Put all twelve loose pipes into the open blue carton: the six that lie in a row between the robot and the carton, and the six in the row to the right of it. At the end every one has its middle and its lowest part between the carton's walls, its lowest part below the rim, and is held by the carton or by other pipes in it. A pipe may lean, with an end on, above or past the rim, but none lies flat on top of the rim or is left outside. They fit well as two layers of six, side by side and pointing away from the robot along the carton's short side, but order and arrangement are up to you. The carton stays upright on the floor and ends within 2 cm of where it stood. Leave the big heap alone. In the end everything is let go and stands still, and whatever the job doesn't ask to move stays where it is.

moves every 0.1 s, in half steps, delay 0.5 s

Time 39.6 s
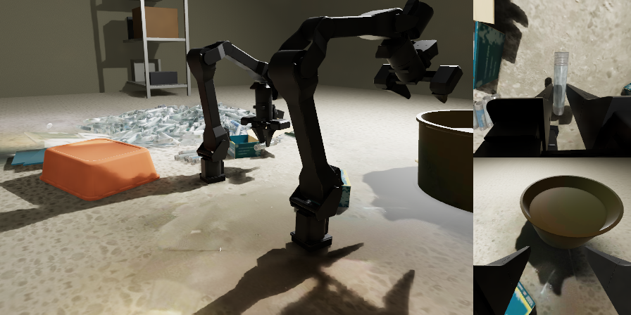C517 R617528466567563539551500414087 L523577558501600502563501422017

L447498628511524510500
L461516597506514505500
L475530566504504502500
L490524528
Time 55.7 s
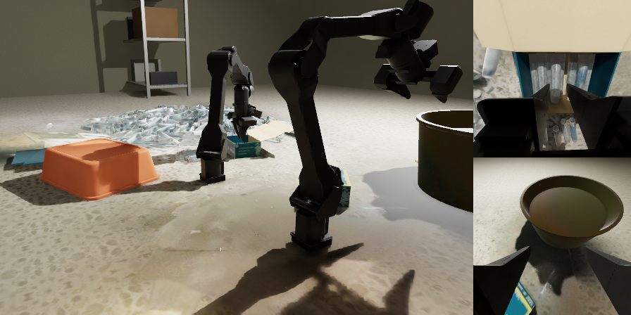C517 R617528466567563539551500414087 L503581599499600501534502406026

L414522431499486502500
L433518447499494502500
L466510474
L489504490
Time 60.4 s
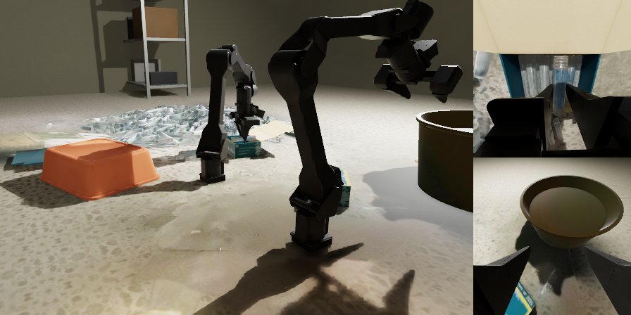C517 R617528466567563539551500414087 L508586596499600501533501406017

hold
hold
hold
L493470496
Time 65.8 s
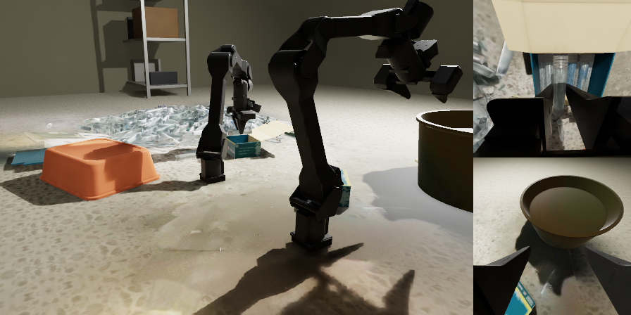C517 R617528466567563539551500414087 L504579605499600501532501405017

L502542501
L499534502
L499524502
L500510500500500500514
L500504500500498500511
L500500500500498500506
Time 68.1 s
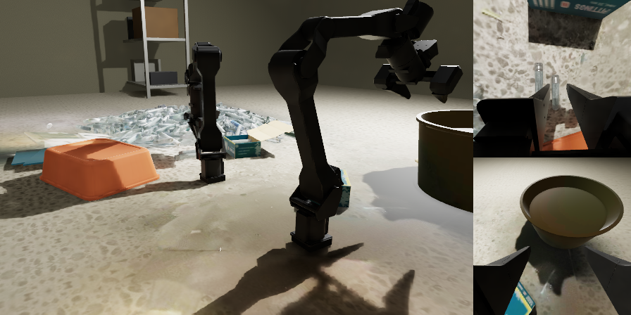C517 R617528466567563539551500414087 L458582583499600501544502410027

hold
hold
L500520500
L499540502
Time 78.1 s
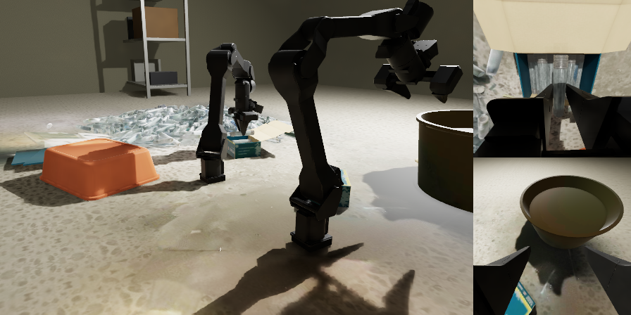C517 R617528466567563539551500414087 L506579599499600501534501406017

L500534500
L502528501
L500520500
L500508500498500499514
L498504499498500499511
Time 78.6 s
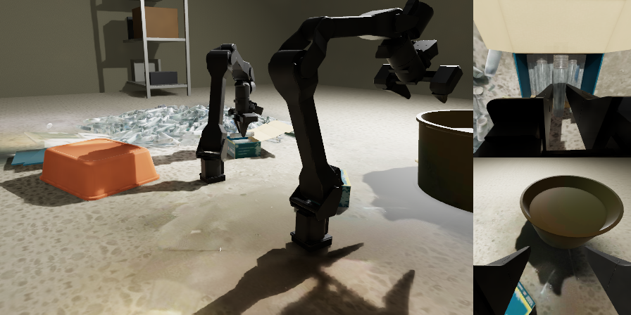C517 R617528466567563539551500414087 L506582599499600502532502405017

L500500500500500500506
hold
hold
hold
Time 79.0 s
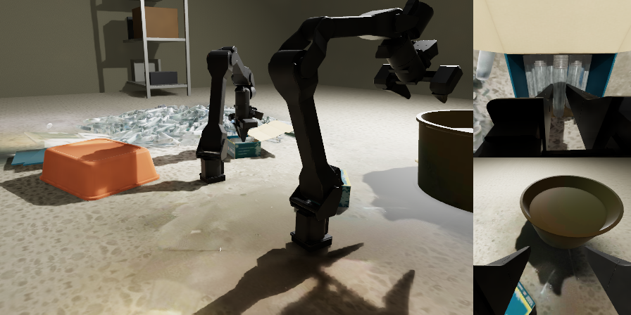C517 R617528466567563539551500414087 L506586599499600502532502405021

hold
hold
L498472499
L499442497
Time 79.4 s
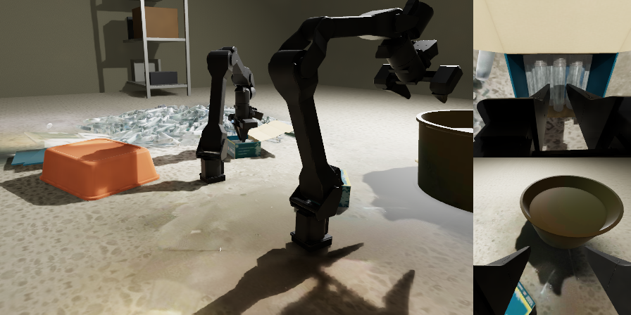C517 R617528466567563539551500414087 L506586599499600502532502405026

L497408485502500492523
L492390469507500483523
L491404473507500483510
L496426482505502487500
L497464492501500494500
L499488497
hold
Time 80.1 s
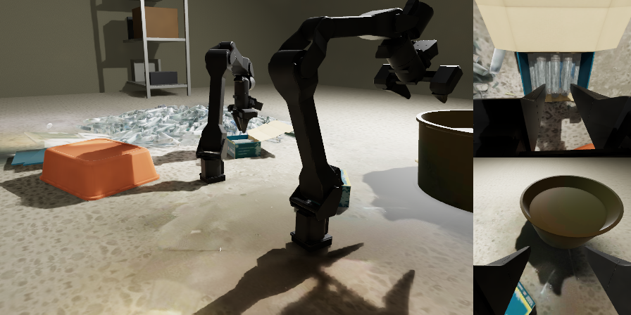C517 R617528466567563539551500414087 L505570597504600503533502406052

hold
hold
hold
hold
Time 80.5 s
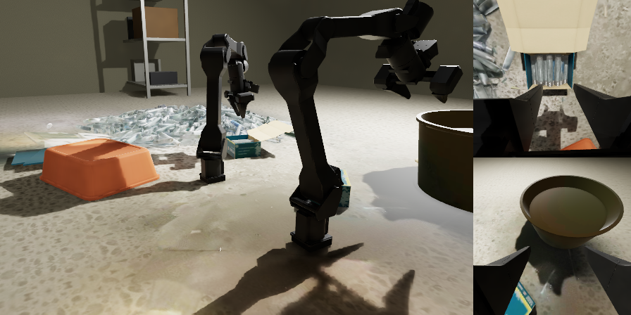C517 R617528466567563539551500414087 L505560595511599505532501405050

hold
hold
hold
hold
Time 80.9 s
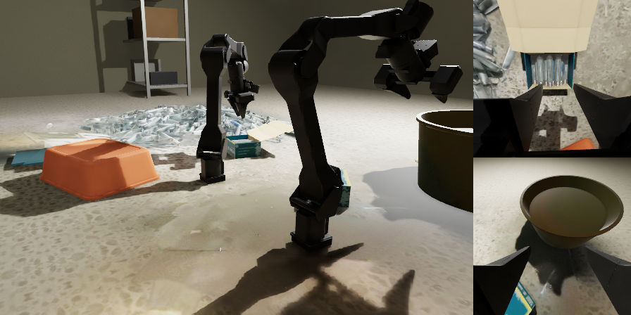C517 R617528466567563539551500414087 L505560595510599505533501405050

hold
hold
hold
hold
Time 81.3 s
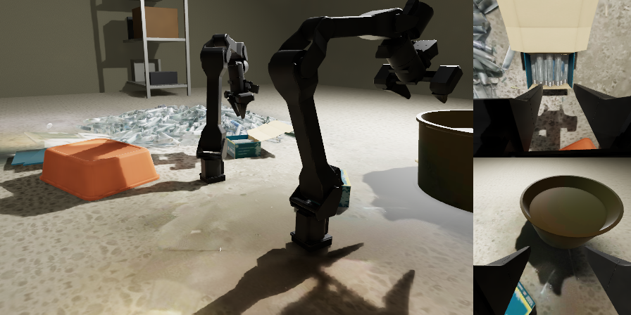C517 R617528466567563539551500414087 L505561595510599505533501405050

done
